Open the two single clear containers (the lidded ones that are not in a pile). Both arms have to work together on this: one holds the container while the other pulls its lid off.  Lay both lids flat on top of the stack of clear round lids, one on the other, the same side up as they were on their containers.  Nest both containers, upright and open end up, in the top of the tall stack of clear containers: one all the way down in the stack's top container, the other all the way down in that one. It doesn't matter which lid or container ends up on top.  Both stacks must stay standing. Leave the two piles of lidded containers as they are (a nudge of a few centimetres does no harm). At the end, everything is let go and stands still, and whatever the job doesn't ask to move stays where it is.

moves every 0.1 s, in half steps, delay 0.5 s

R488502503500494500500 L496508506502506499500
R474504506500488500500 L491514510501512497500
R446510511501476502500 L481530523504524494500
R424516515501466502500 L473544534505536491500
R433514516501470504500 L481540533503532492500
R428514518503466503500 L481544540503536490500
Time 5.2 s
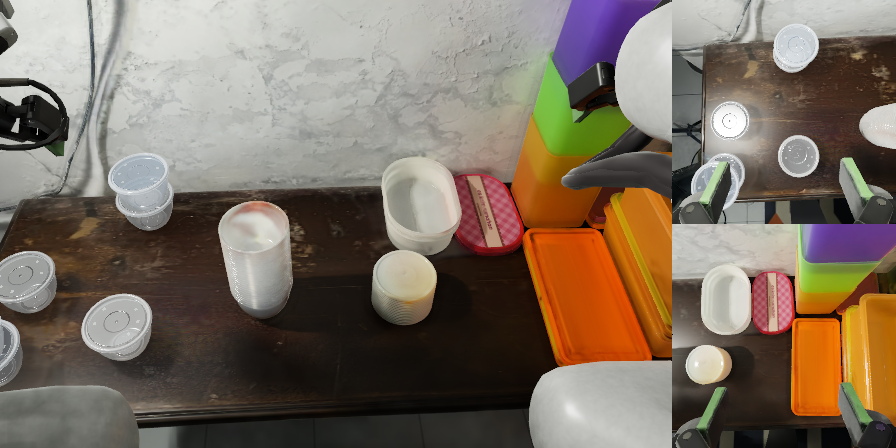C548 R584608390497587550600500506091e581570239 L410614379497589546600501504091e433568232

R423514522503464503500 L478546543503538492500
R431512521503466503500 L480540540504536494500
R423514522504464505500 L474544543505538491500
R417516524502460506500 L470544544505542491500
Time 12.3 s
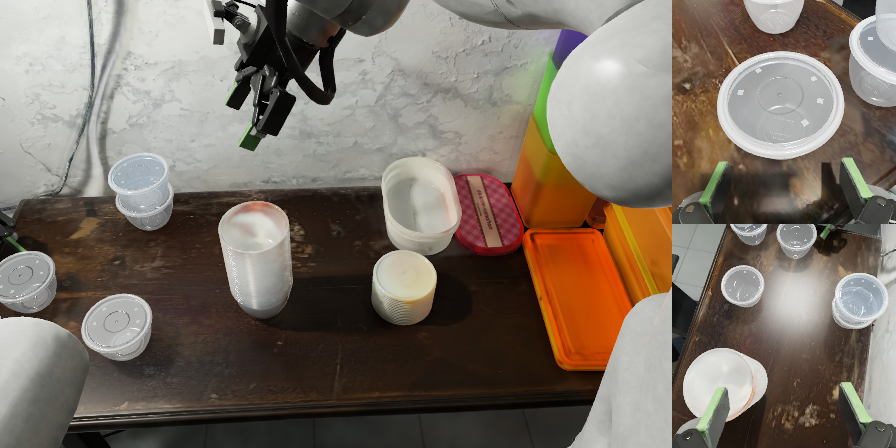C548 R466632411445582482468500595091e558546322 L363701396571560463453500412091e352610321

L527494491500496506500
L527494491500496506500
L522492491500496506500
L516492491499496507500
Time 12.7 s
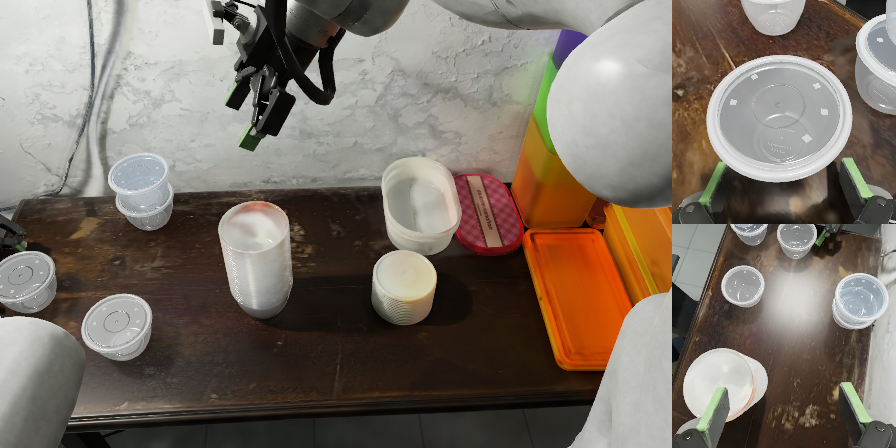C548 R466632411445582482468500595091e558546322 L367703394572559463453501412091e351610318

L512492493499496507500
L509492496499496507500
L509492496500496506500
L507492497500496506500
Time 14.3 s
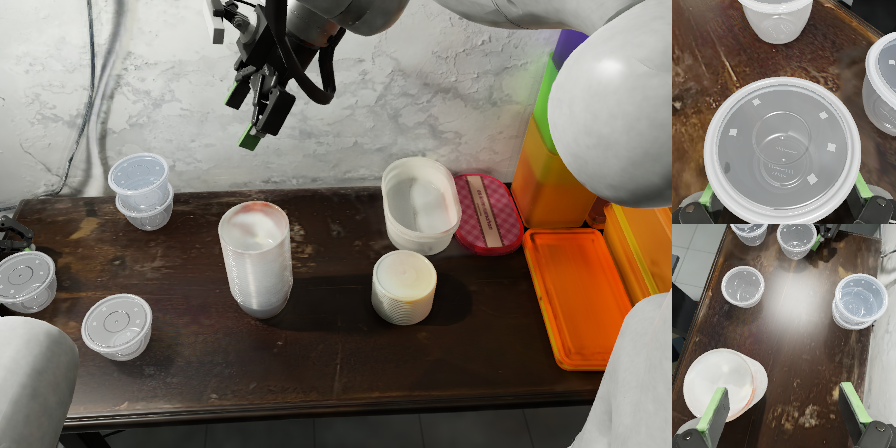C548 R466632411445582482469500595091e558546322 L371703392570562465455500410091e350607313

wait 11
R500500500499500503500 L500500500500502500460
R498500501497500508500 L500498500500502500460
R496500500493500520500 L500496500500502500460
R493500499490500530500 L499494498500502500466
R495500498489498537500 L508478499499498498466
R494500496488496541500 L514462499499496498466
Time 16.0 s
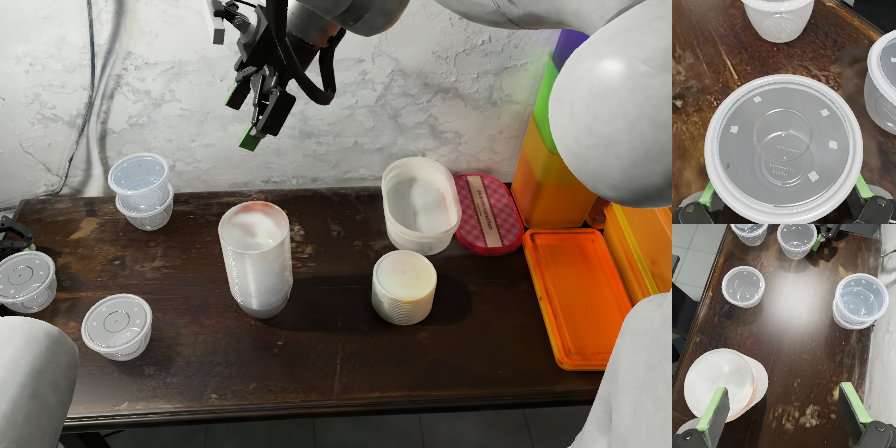C548 R466632411445582482469500595091e558546322 L371703393571562465456500410088e350607313

R493498494490494539500 L535442501499490498490
R492500497491492536500 L556426501497484499490
R490500497493492531500 L568424497497480499490
R489502500495492530500 L577426493497478499490
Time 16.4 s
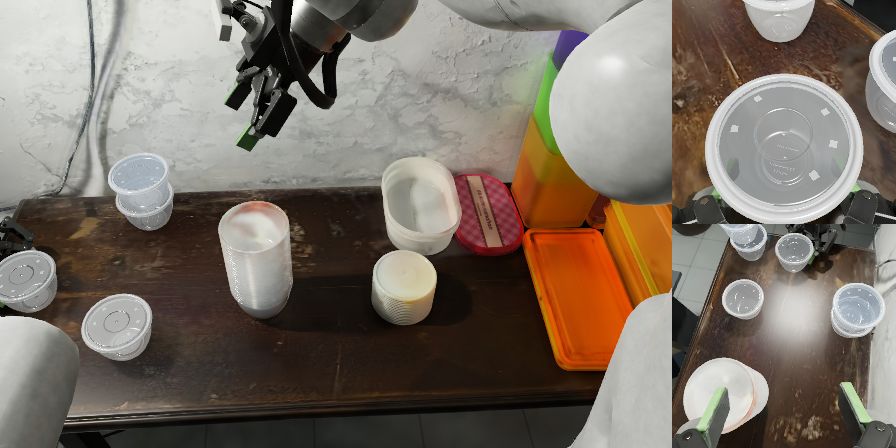C548 R465632411436574480472501596091e559546322 L371703393570562465455501411079e350607313

R487504501495494530500 L582428491498476501490
R488504503495494530500 L589430490498474501490
R491506504496494523500 L572446486496478501490
R491506504496494523500 L573446484496478501490
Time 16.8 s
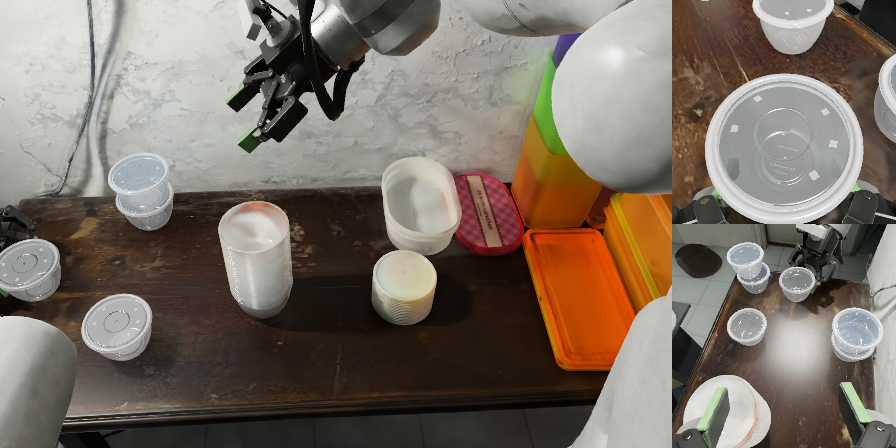C548 R465631410423560476471502596091e559546324 L376695396572561468459501409079e350605311

R489504504497494525500 L577446487496476501490
R489502504496494527500 L586438489496474501490
R491504506496494523500 L572452486496478501490
R491504506496496523500 L573452484494478502490
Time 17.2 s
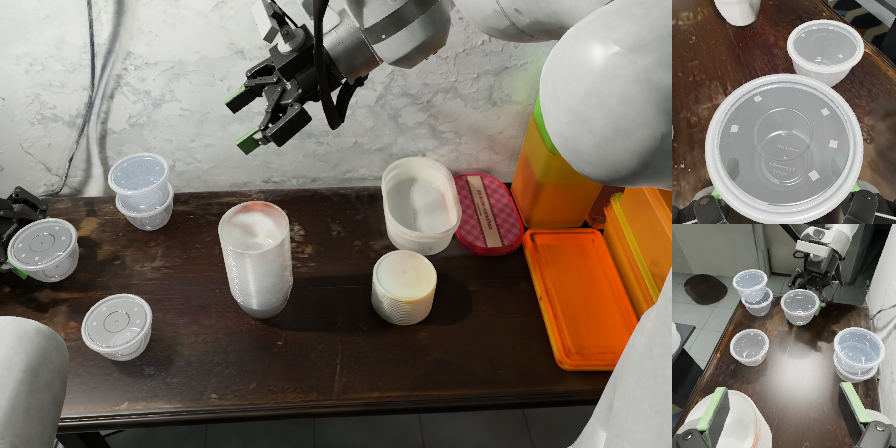C548 R464631410416548474471502596091e558547326 L386686398576561476469502405079e350601304

R491502506498496527500 L576452485494476502490
R491502504497496529500 L585444487494474502490
R493504505499496524500 L569456485494480502490
R494504507497496525500 L571458485494478502490
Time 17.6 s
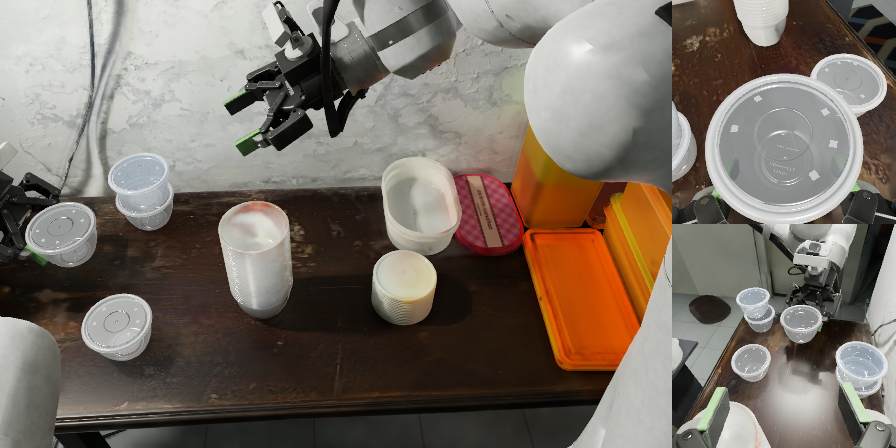C548 R463631409412538472471503596091e557548328 L395678400578561484478503402079e350597298

R492502507498496527500 L574458486494476502490
R492500507497496529500 L585452487494474500490
R494504507499496524500 L571464483492478501490
R495504509499496524500 L572464482492478501490
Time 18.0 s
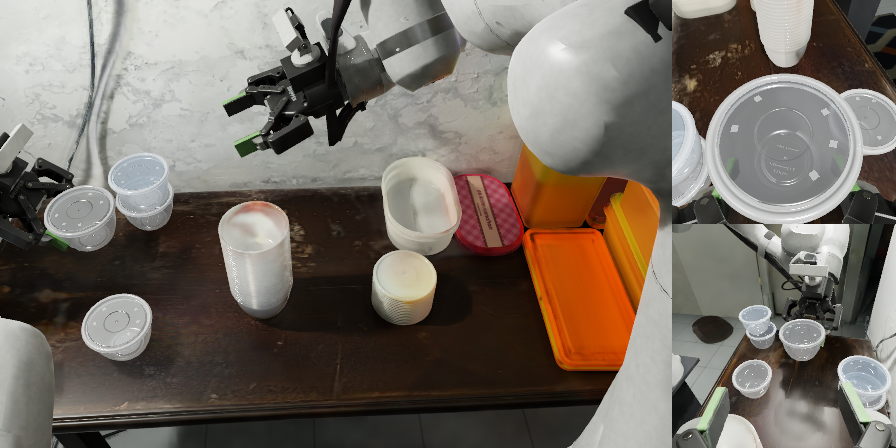C548 R462631409408527471471503596091e555550330 L405670401579561492487503401079e352593293

R492502507498496527500 L574464486492476501490
R492500507497498531500 L584456488492472501490
R495504509500498526500 L569470483493478503490
R497506508500498526500 L571472483493478503490
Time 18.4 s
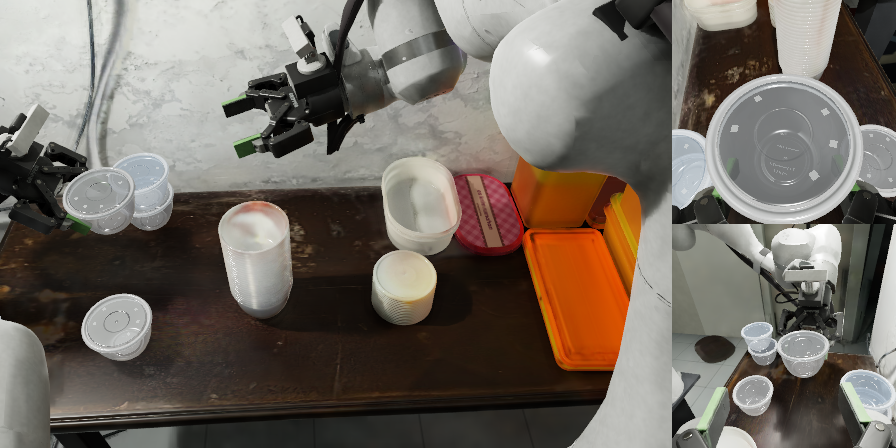C548 R462630409406516470470504595091e553552333 L414662403579561499496503400079e353589289

R497504508500498526500 L571472485492476501490
R495500509498498529500 L581466487492472501490
R497502508501498523500 L567478484490478502490
R497504510501498519500 L562484484490478502490
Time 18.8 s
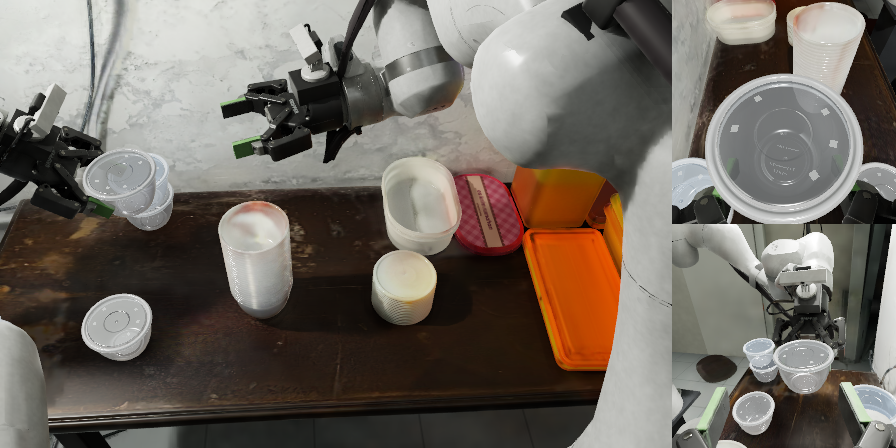C548 R461630408405505470470504595091e551554337 L424654404579560507506504400079e355586285

R497502510502498516500 L557490486490480502490
R497500510503498514500 L553492487492480501490
R497500510505498513500 L550496484490482502490
R498500512504498511500 L543502483490482502490
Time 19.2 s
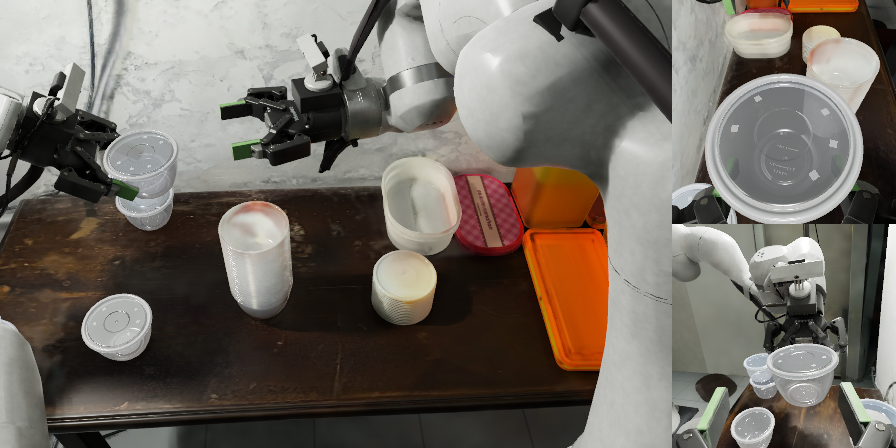C548 R460630408405494470469504595091e549556340 L433646405579560514515504401079e357583282

R498502512504498511500 L532508483490484502490
R498502512506498509500 L528512483492486501490
R498504512505498507500 L524516484492488501490
R497504508 L524516484492488501490
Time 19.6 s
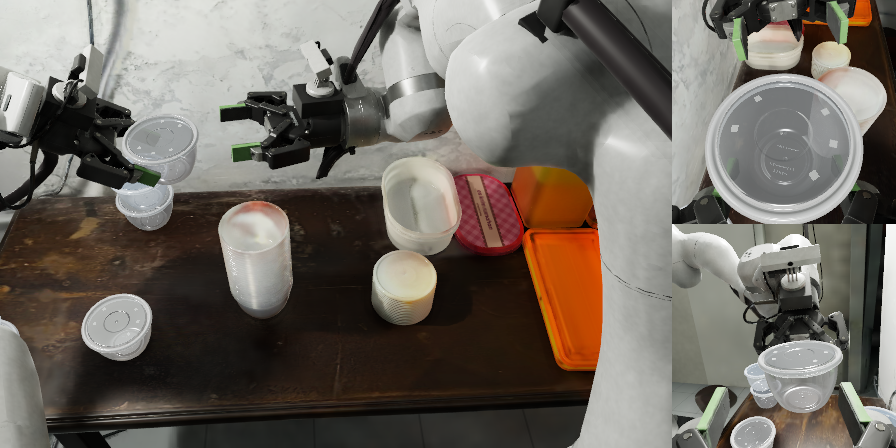C548 R460630408405490470469504595091e548558342 L440641406577560519522504402079e359580281

R498502505 L524516484492488501490
L524516484490488502490
L521518483490490502490
L515522483490490502490
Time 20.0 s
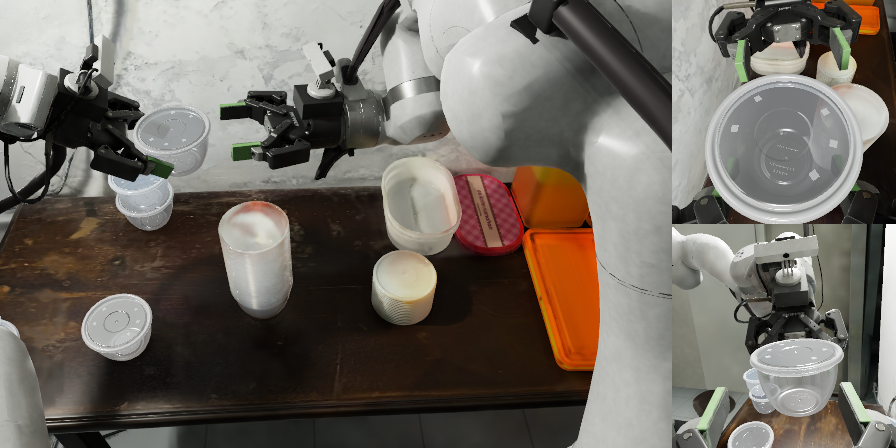C548 R460630409406487469469502595091e548559343 L444638407576560523526504403079e360578281

L511526485492492501490
L509530484492492501490
L508530482491494499490
L508530482491494499490
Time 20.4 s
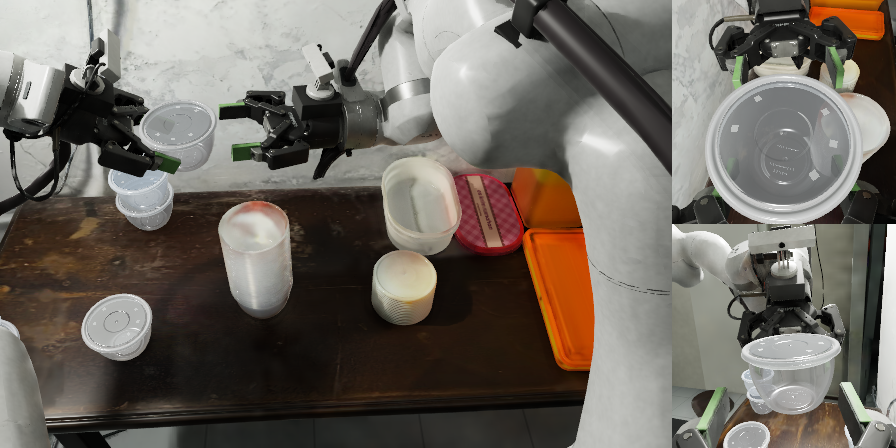C548 R460631409406486468468500595091e547561344 L446636407576560524528504404079e361577280

L508530482491494499490
L505526485492494501490
L503520490494496502490
L500510496
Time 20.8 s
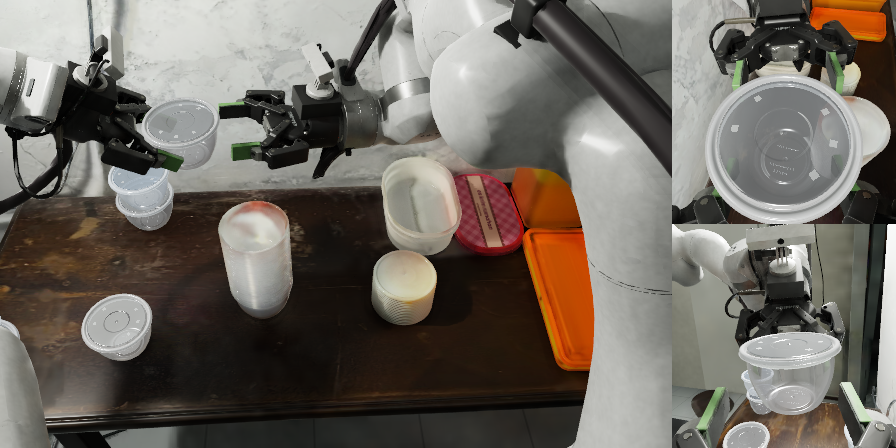C548 R460630410406486468468500595091e547561344 L447635407576561525529504404079e361576280

hold
L501496502
L501494502
L501494502
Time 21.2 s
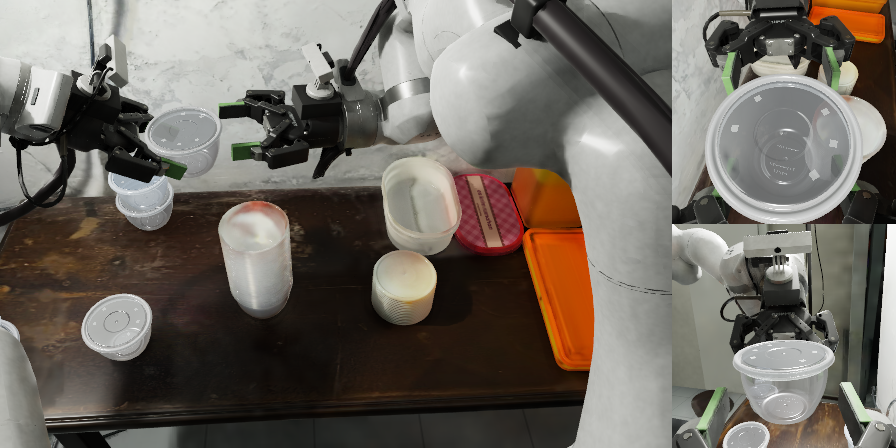C548 R460630410406486468468500595091e547561344 L447639405575561524531500405079e363575280

L501496502
L501496502
L499496503
L499496503
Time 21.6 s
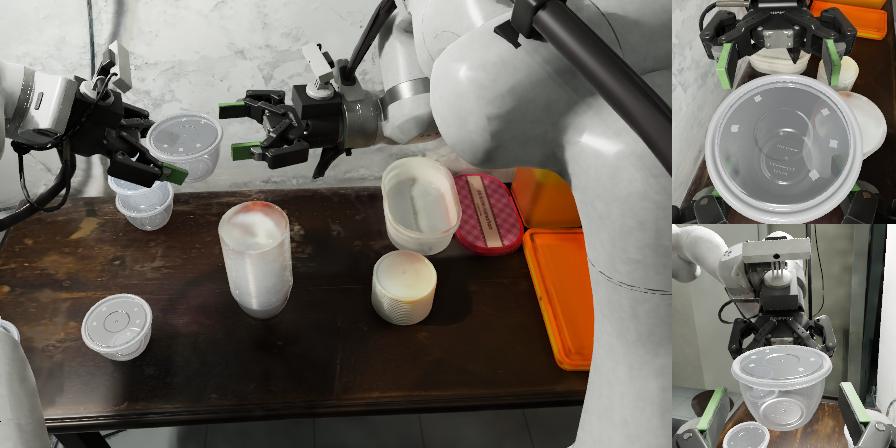C548 R460630410406486468468500595091e547561344 L448640405575562524531500405079e364574280

L499496503
L501496502
L501496502
hold
hold
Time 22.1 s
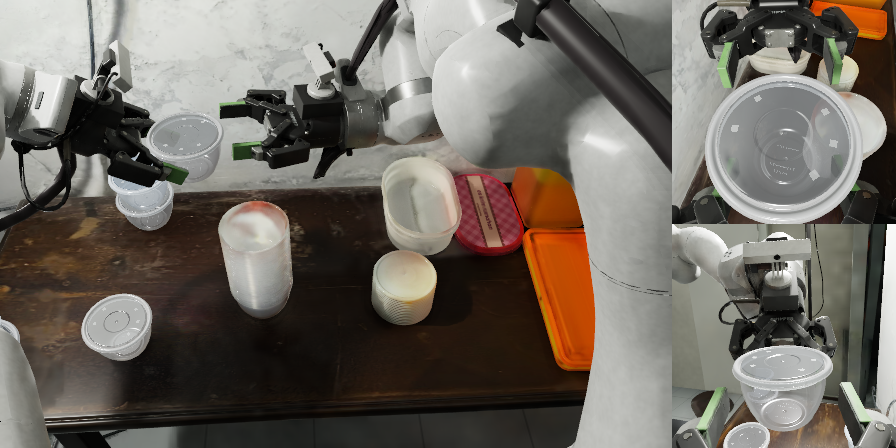C548 R460630409406486469468500595091e547560344 L448639405575562524531500405079e364574280

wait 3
R488502496
R478500494
R461498490
R451498490
R450498492
R454498497
R467496503
R476496505
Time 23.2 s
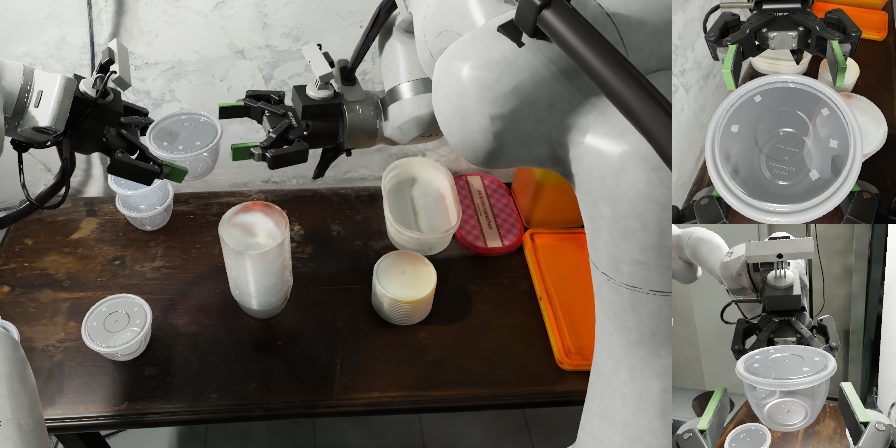C548 R459630408406486468467500595091e546560344 L448639405575562525532500405079e363574280

R478492504
R478486504
R477480503
R479476502
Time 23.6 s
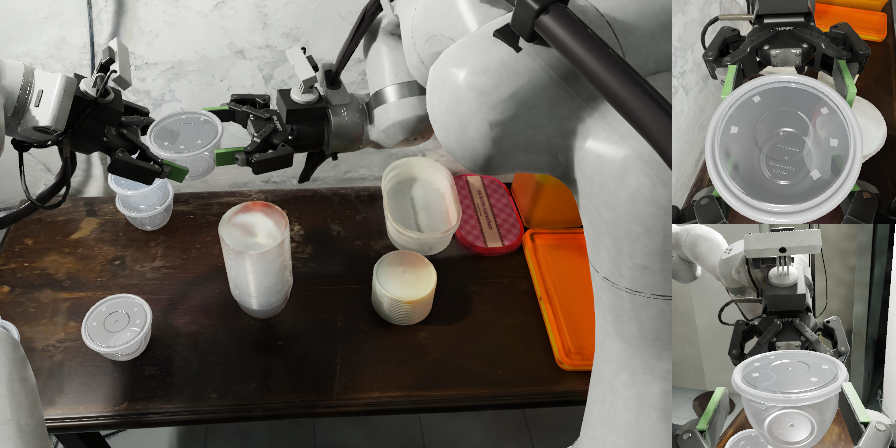C548 R454630406406486468468500595091e545560342 L448639405575562525532500405079e363574280

R479476502
R481478501 L499504498
R491482504 L499504498
R500486506
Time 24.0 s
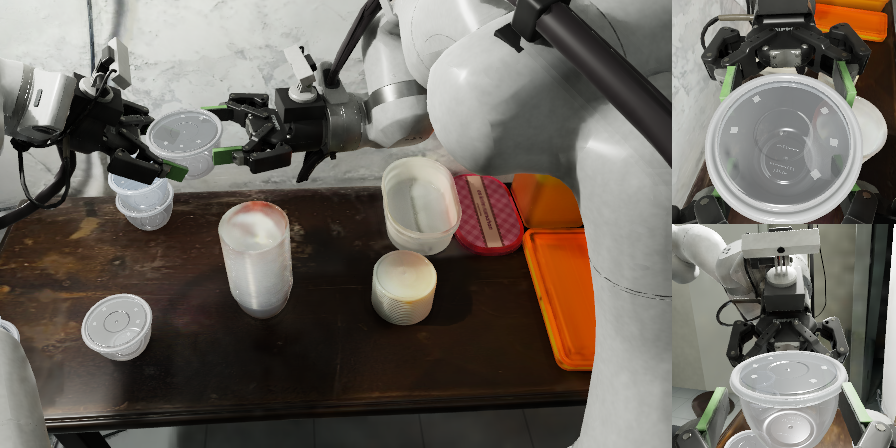C548 R454629407406486468468501595091e546560342 L448639405575561525532500405079e363574280

R519490514497502499500
R533492517
R540496519497502497500
R538496515487504490500
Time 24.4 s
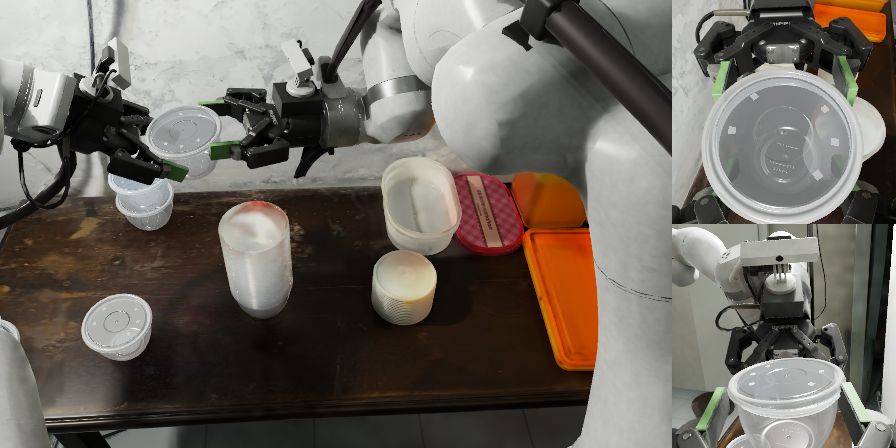C548 R453627406406486468468501595091e546559341 L448639405575561524531500405079e363574280

R532496509476504482500
R520494503466506475500
R513494499460508471500
R510494498457510468500
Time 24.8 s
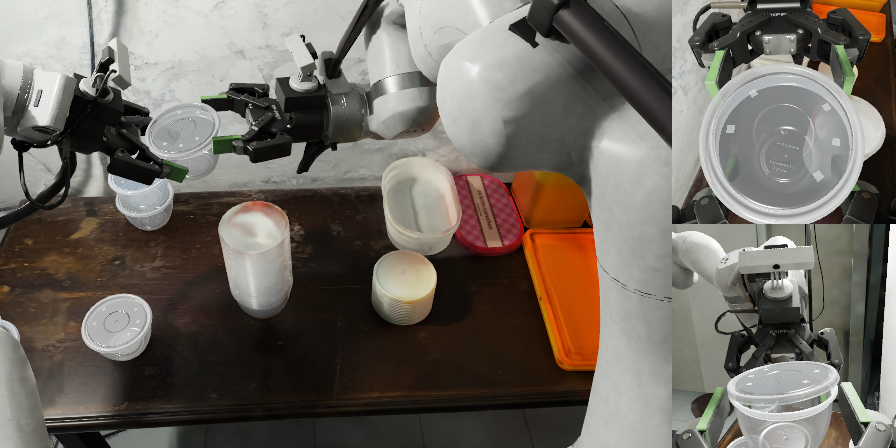C548 R456626409406487470469502595091e548558341 L448639405575561524531499405079e363574280

R507496495456510466500
R506498493456510466500
R506498493456510466500
R506498493454510467500
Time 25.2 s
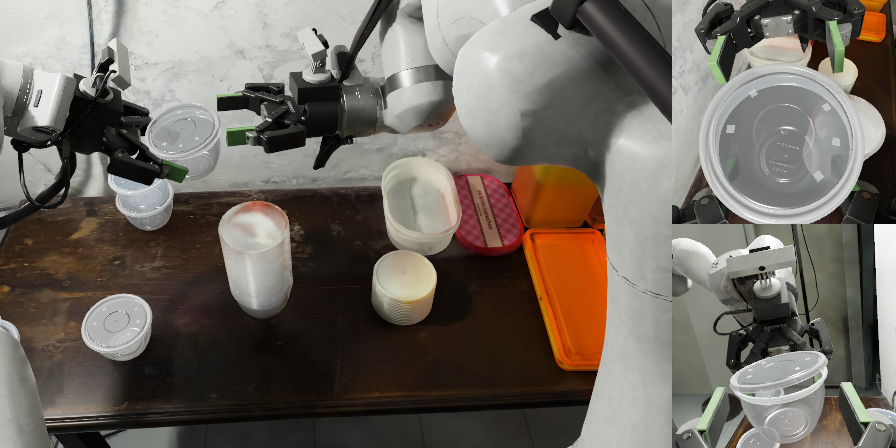C548 R460626411404492474472518594091e551555339 L448639405575561524531499405079e363574280

R507498495454510467500
R505500496454510467500
R506500498456510466500
R506500498456510466500
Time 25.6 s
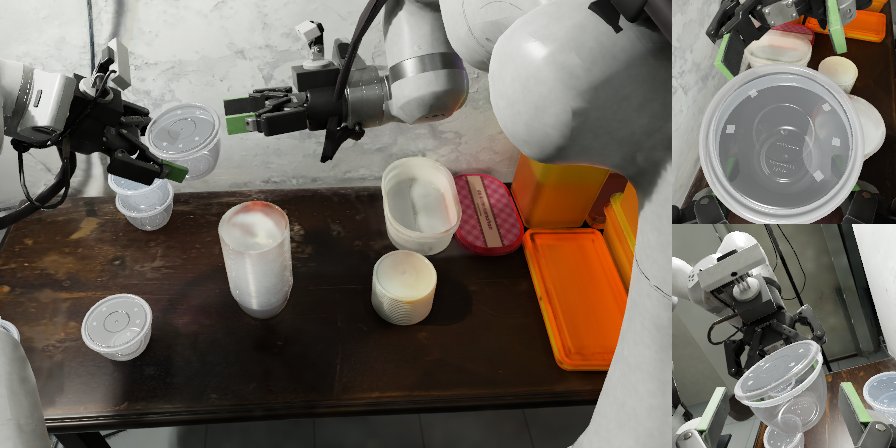C548 R461625411402503479482543588091e555551334 L448639405575561524531499405079e363574280

R504500499456510466500
R504500499456510466500
R502500499456510466500
R499498503456508466500
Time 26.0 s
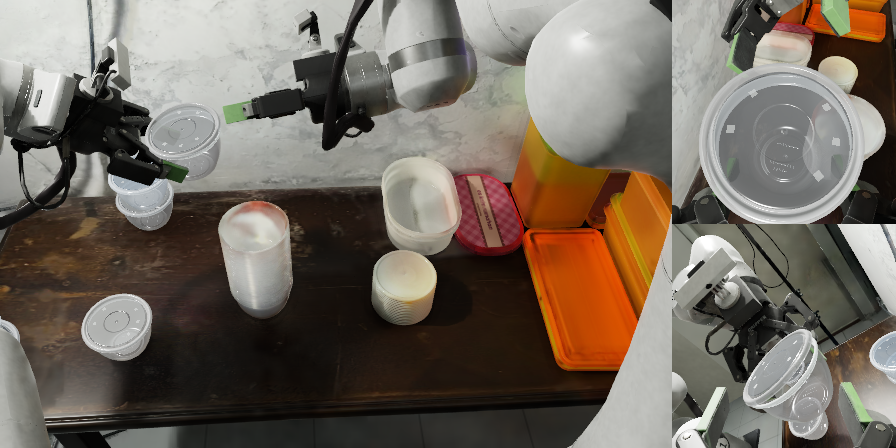C548 R462625411403514482495565576091e559548329 L448639405575561524531499405079e363574280

R498498505456508466500
R497498508456510466500
R495500509455510464500
R495500509457510463500
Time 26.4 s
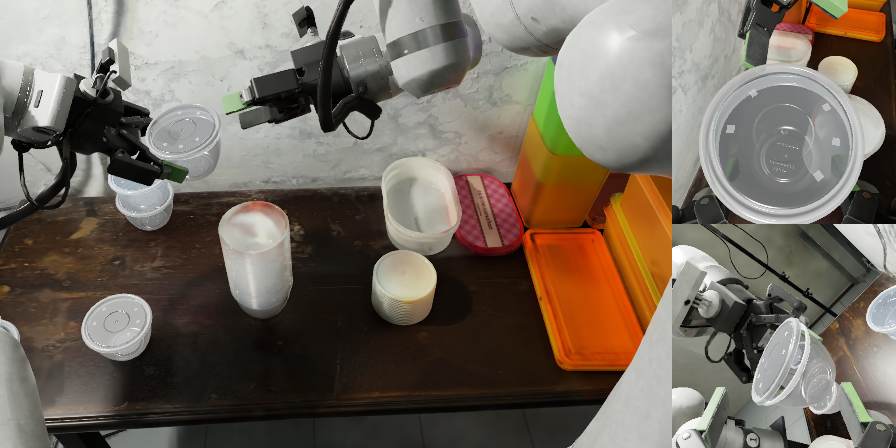C548 R464625410405526482510580559091e562547326 L448639405575562524531499405079e363574280

R495500509457510463500
R493500509464508469500
R491502510471506475500
R489504511481504484500
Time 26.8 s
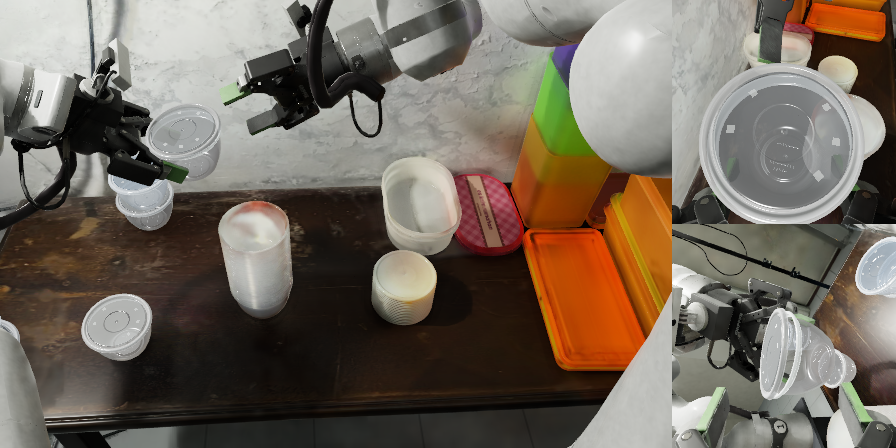C548 R465624410409536478526589538091e563546325 L448639405575562524531499405079e363574280

R488508509489500489500
R488510507493498492500
R488512507495498493500
R488510507498496494500
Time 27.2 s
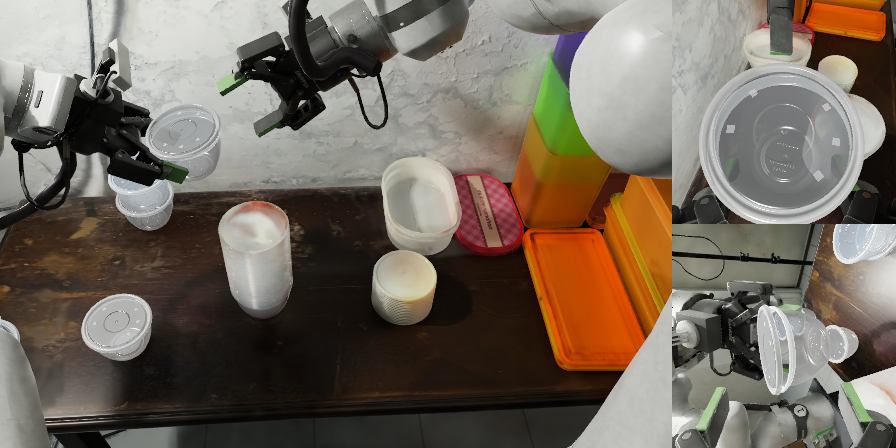C548 R466623410414545475541589519091e563546325 L448639405575562524531499405079e363574280

R488510507
R490508506
R493506505
R497504503
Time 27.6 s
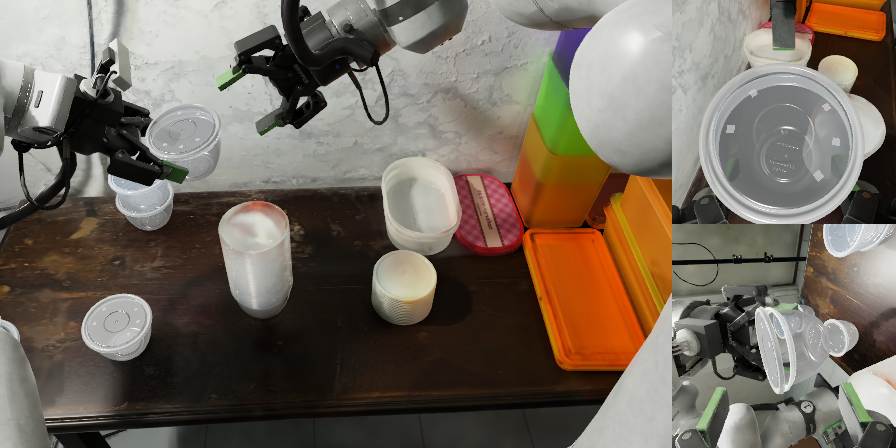C548 R466623410415546474544589514091e563546325 L448639405575562524531500405079e363574280

hold
R504498500
R504496500
R504496499
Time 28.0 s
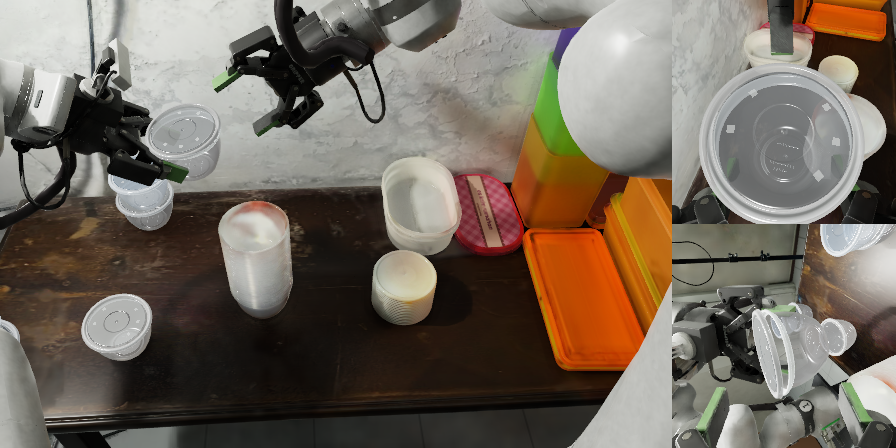C548 R464624411416548473545588515091e561547326 L448639405575562524531500405079e363574280

R503496497
R500498496
R500498496
R500498496
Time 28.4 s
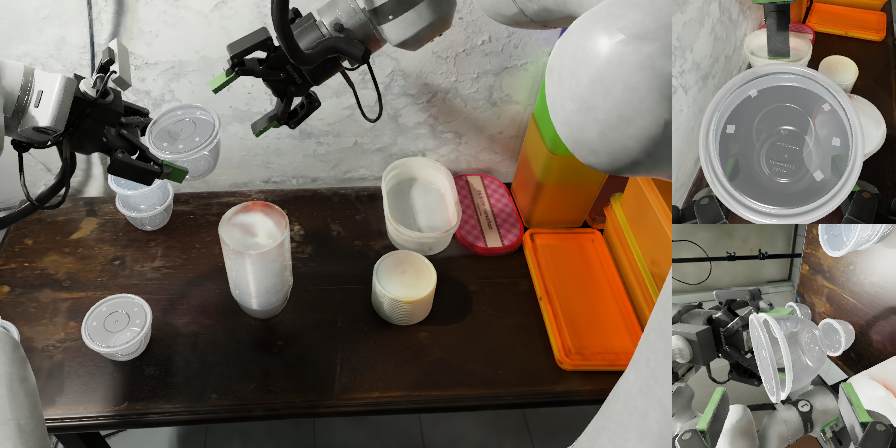C548 R464624411417548472546588515091e560547327 L448639405575562524531500405079e363574280

R501498497
R503498497
R503498497
R503498497
R503498497
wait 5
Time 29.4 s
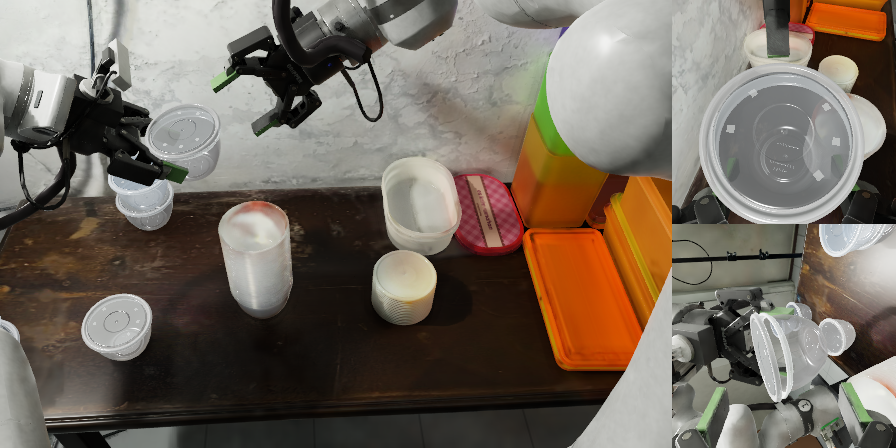C548 R464624411417548472545588515091e560547327 L448639405575562524531500405079e363574280

hold
hold
hold
R499500503500502500460
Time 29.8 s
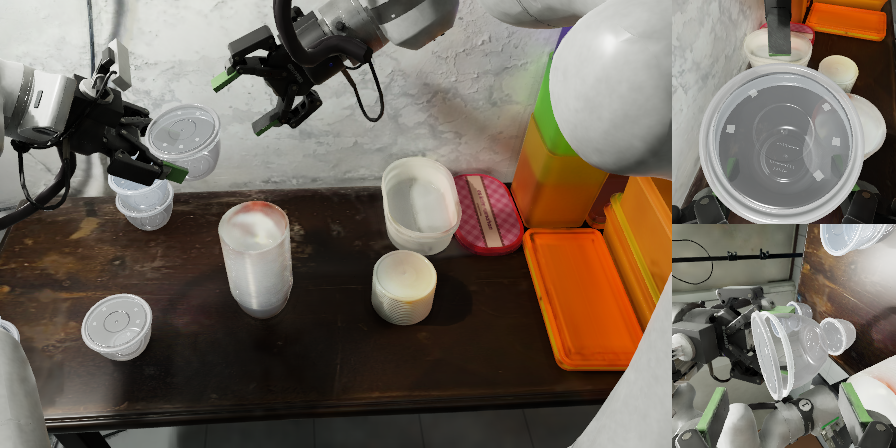C548 R465624411417548472545588514091e561547327 L448639405575562524531500405079e363574280

R499500503500502500460
R499500503500502500460
R499500503500502500460
R499500503500502500460
R499500503500500500467
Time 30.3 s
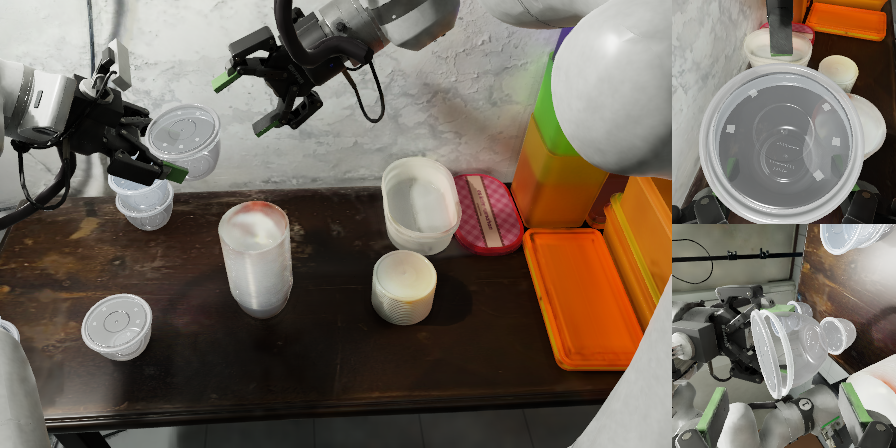C548 R465624410417547472545588514088e561547326 L448639405575562524531500405079e363574280

R498500501500500500478
R498500501500500500488
hold
hold
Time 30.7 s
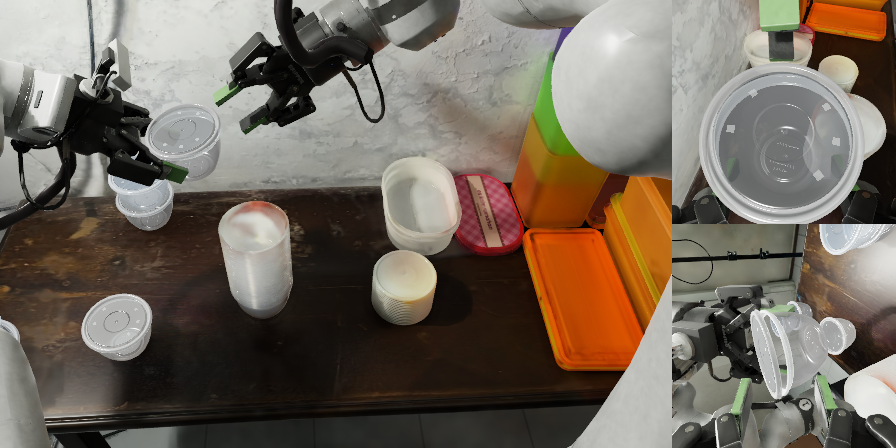C548 R465624411417548472545588514047e561547326 L448639405575562524531500405079e363574280

hold
hold
hold
hold
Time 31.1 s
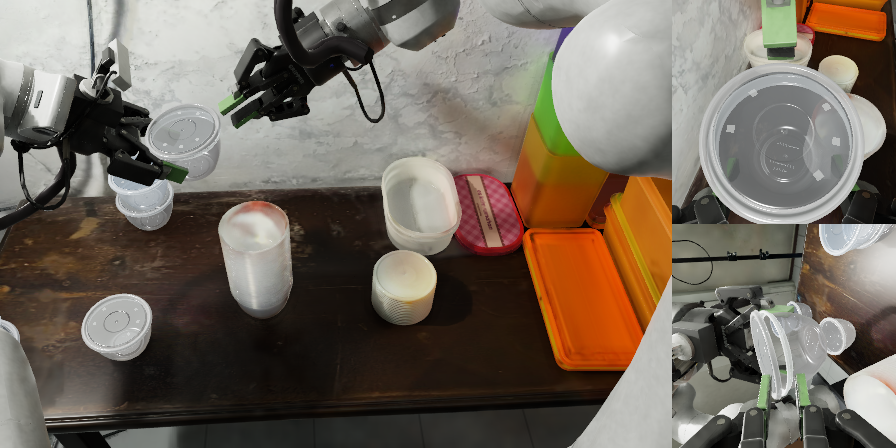C548 R465624411417548472545588514024e561547326 L448639405575562524531500405079e363574280

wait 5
R496500501
R490500497
R483500494
R477498492
R473498491
R476496494
R479496496
R482494498
R485490500
R482486498
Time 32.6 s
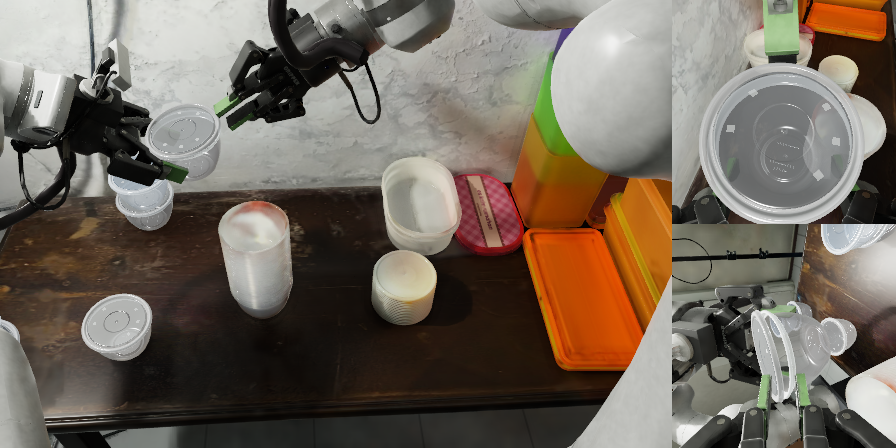C548 R462624409417548472546588515024e561547326 L448639405575562524531500405079e363574280

R480482497
R474482495
R471480492
R471472492 L504500499
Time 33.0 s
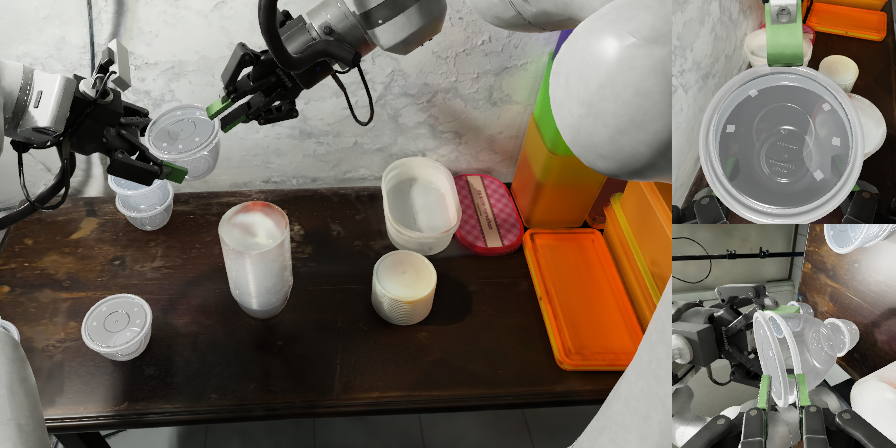C548 R461624409417548472546588515024e560547326 L447639405575562525531500405079e363574279

R473466491 L506500500
R475466491 L506500500
R477466492 L506500500
R479472491 L506500500
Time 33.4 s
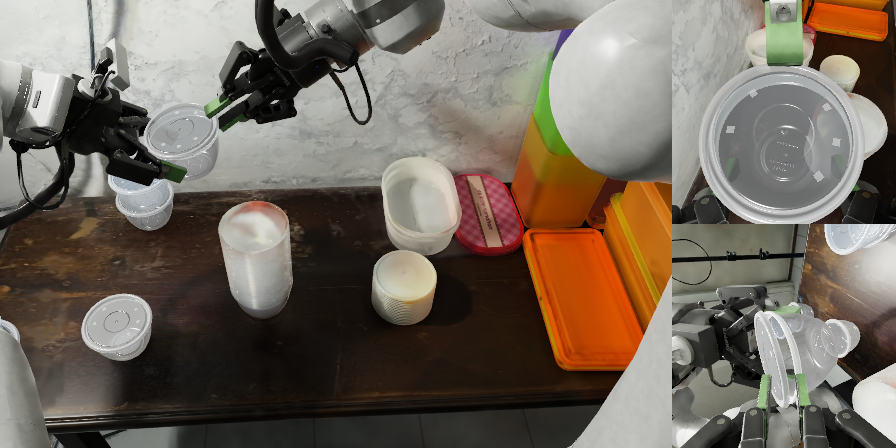C548 R460624409417549473546587515024e560547326 L447639405575562525532500405079e363574279

R484482491 L504498500
R490492496
R492498497
R492498497
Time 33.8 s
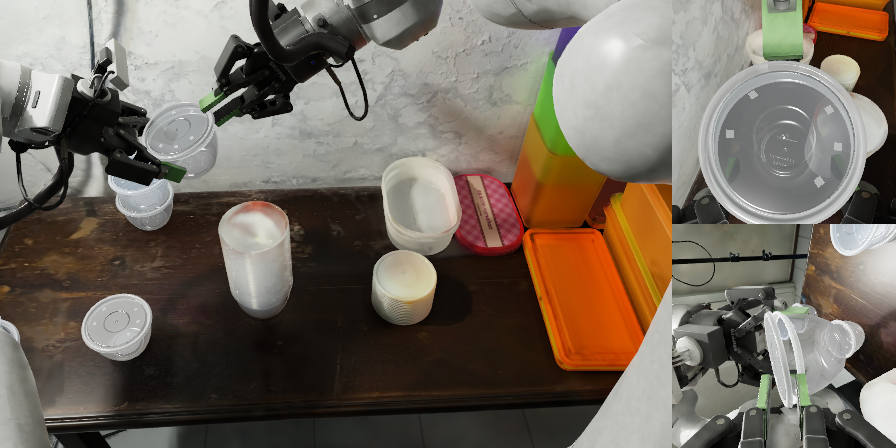C548 R458620409416548473546588514025e560547325 L447639405575562525532500405078e363574279

R492498497
R492500497
R494500496
R494502496
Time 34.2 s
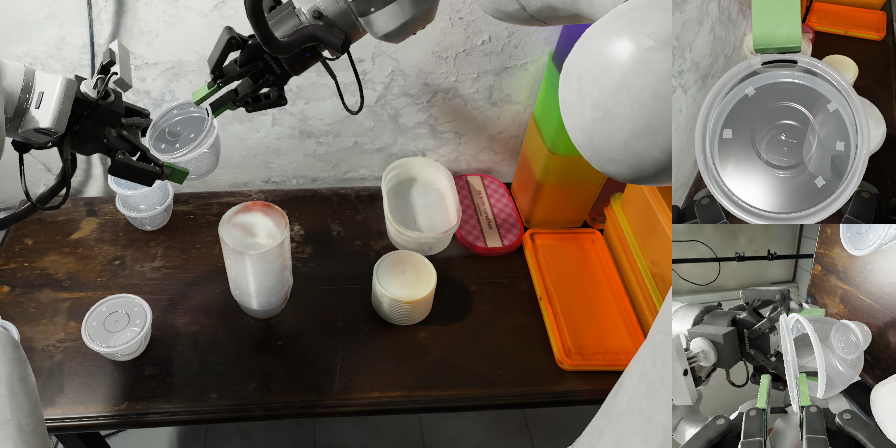C548 R457618408416547473545588514025e561546325 L448639405575562524531500405078e363574280

R494504496
R496504495
R496504495
R496504495500500500476
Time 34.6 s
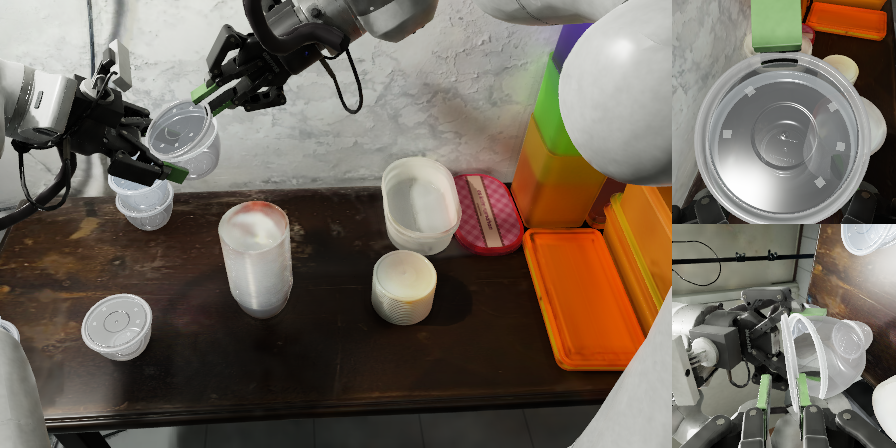C548 R457618408416547473545588514025e561546325 L448639405575562524531500405078e363574280

R496504495500500500476
R496504495500500500480
R495504493498498501490
R495504493
R494504491
R494504491
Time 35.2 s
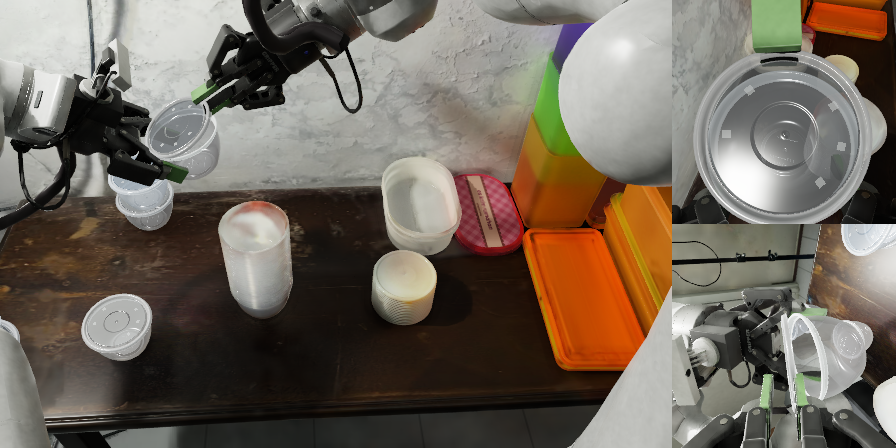C548 R457617408416547473545588514016e561546325 L447639405575562525531500405078e363574280

R494504491
R494504491
R494504491
R494504491
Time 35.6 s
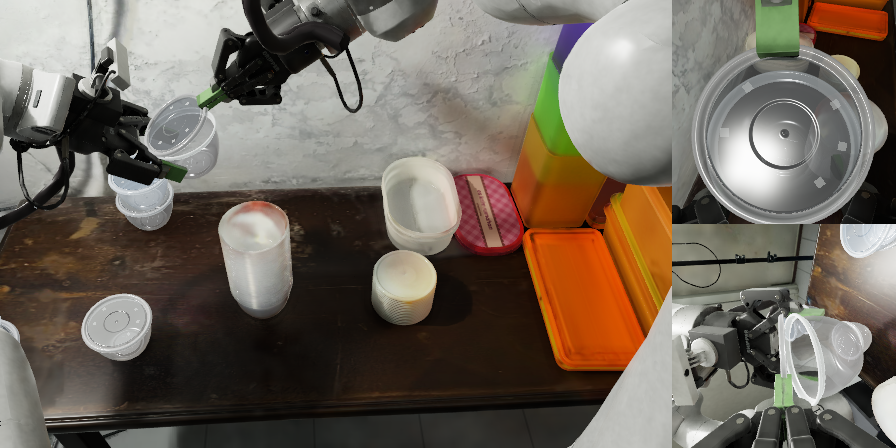C548 R457618409416548474545588514002e561546325 L447639405575562525532500405078e363574279

R494504491
R494502491
R494500491
R497490493
R497480493
R507466495
R517452500
R542446503
R566444504
R591460492
R610478478498500501499 L494502500
R600492469 L491502499
R598510450 L491502499
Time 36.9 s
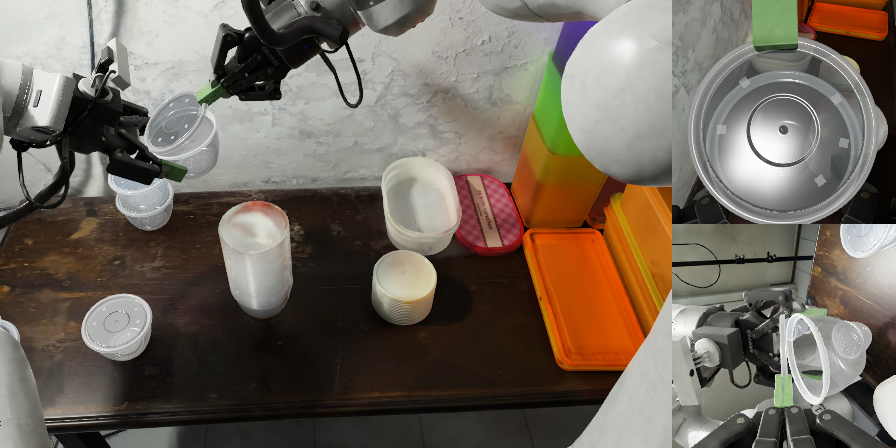C548 R457614409416548474546588514001e562546324 L448639405575562525531500405078e363574280

R596520438 L491502499
R598530433499500503499 L491502499
R602538438 L497502497
R604544443 L501502497500502500490
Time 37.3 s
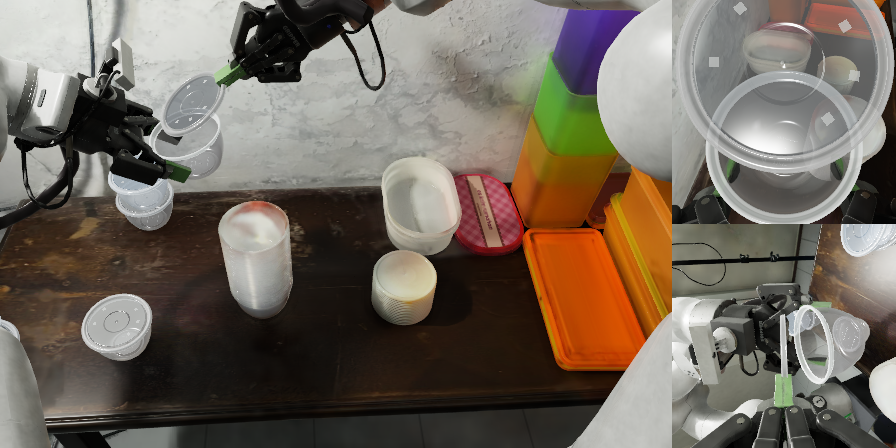C548 R467609409416548475546587514001e567544321 L449639405575562524530500405078e363574280

R604550448 L507502495
R581538461 L507502495
R578542464505502502499 L515504490500510500490
R580546468505502502499 L526508483500516500490
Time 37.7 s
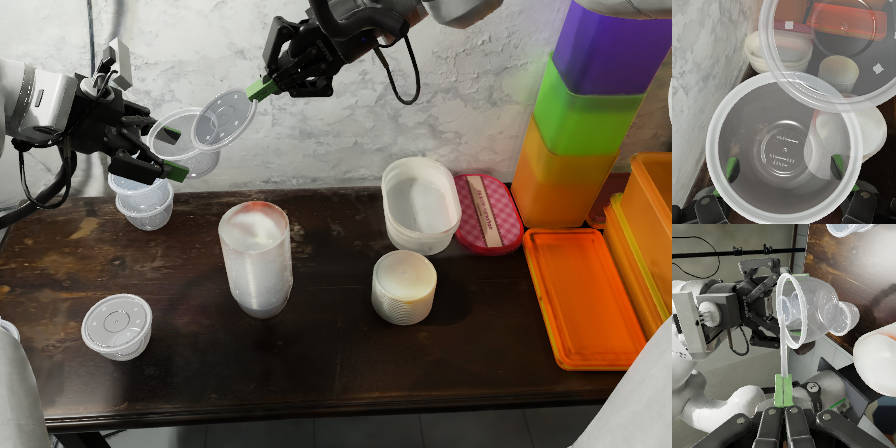C548 R477613402417549473547587512001e575543315 L447639405575562525531500405078e363574280

R588554467505502502499 L532510479502522499490
R574542475505502502499 L529506486504518499490
R577544476506502504499 L535508484504524499490
R577548476506502504499 L541508479504528499490
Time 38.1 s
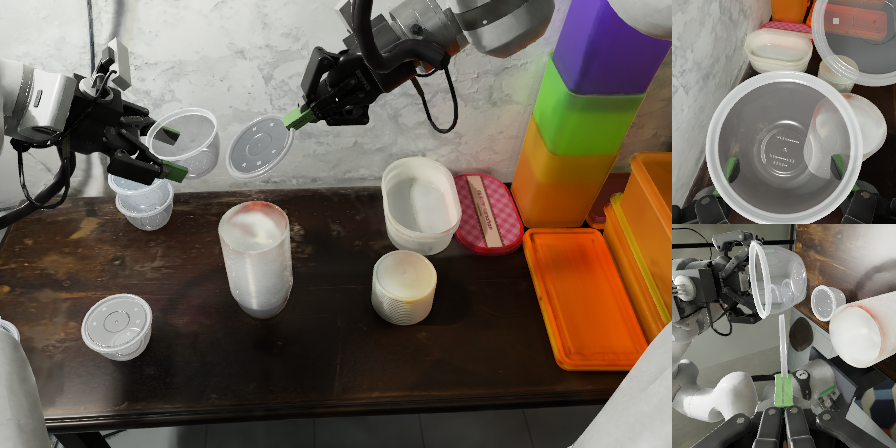C548 R488619397416548474547588511001e581542310 L448639405575562524531499405078e363574280

R585556475505502502499 L548510474504534499490
R569544479505502502499 L538504483506528498490
R572546480506502504499 L538504483506528498490
R572550482506502504499 L539506478505532496490
